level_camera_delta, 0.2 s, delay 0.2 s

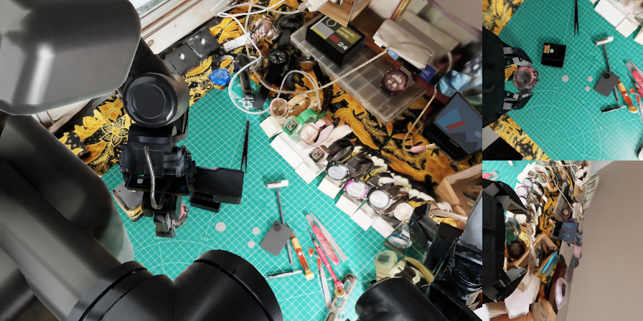R 337 858 338, 36 57 74, 89 2 -45, 107. L -122 968 394, 1 100 0, -12 1 -99, 58. Camera 1011, 0 89 46, 100 0 0

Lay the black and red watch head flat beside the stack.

L495514479500500500459
